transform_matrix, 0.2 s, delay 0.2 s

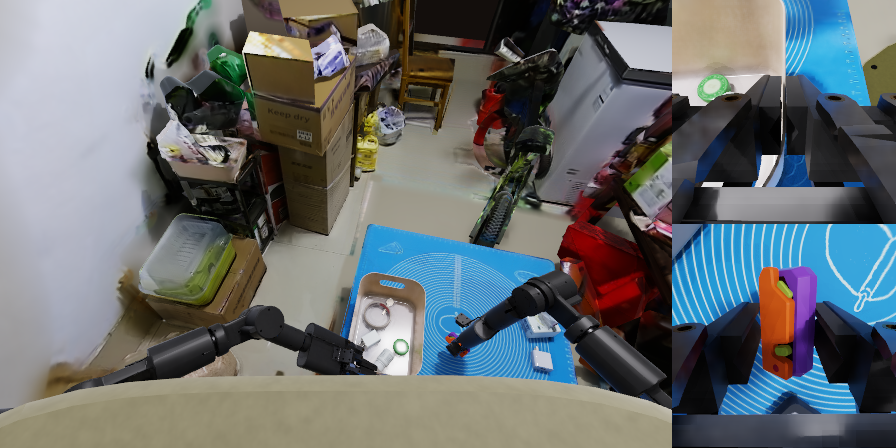R 431 -334 77, 11 8 -99, 57 -82 0, 33. L 355 -84 113, -11 -76 -64, -97 22 -10, 3. Base. Camera 121 0 969, 64 0 -77, 0 -100 0
right matrix: 0.812 0.574 0.107 0.431 0.569 -0.819 0.076 -0.334 0.131 -0.001 -0.991 0.077; gripper: 0.033
left matrix: -0.222 -0.969 -0.107 0.355 -0.606 0.223 -0.764 -0.084 0.764 -0.104 -0.636 0.113; gripper: 0.003
base: 0.000 0.000 0.000

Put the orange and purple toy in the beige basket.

right matrix: 0.820 0.562 0.106 0.431 0.556 -0.827 0.079 -0.331 0.132 -0.005 -0.991 0.084; gripper: 0.026
left matrix: -0.222 -0.969 -0.106 0.355 -0.606 0.222 -0.764 -0.084 0.764 -0.106 -0.636 0.113; gripper: 0.000
base: 0.000 0.000 0.001
